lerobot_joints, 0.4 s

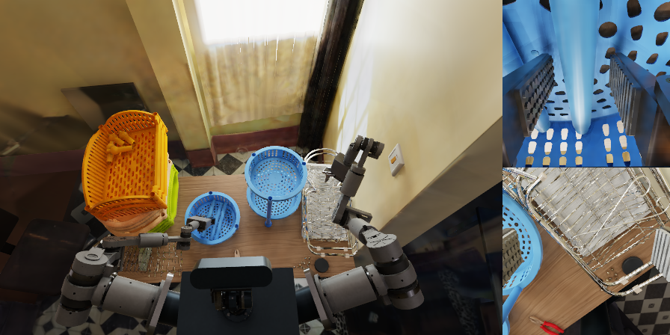R joints -56 94 133 -108 -10 140 16, 452 -409 342, -2 2 -100, -69 -72 0, 81. L joints 54 83 -11 -72 -5 51 94, 451 209 23, 49 -12 -86, 24 97 0, 38. Camera -111 -48 1464, 52 1 -86, -3 -100 -3
{"right_j1.pos": -56.4, "right_j2.pos": 93.7, "right_j3.pos": 132.5, "right_j4.pos": -107.7, "right_j5.pos": -10.0, "right_j6.pos": 140.2, "right_j7.pos": 15.5, "right_grip.pos": 100, "left_j1.pos": 54.1, "left_j2.pos": 83.4, "left_j3.pos": -11.3, "left_j4.pos": -72.4, "left_j5.pos": -5.4, "left_j6.pos": 50.6, "left_j7.pos": 94.0, "left_grip.pos": 47}

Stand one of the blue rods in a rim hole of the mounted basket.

{"right_j1.pos": -56.4, "right_j2.pos": 93.7, "right_j3.pos": 132.5, "right_j4.pos": -107.7, "right_j5.pos": -10.0, "right_j6.pos": 140.2, "right_j7.pos": 15.5, "right_grip.pos": 100, "left_j1.pos": 54.2, "left_j2.pos": 83.4, "left_j3.pos": -11.3, "left_j4.pos": -72.4, "left_j5.pos": -5.3, "left_j6.pos": 50.6, "left_j7.pos": 93.9, "left_grip.pos": 30}
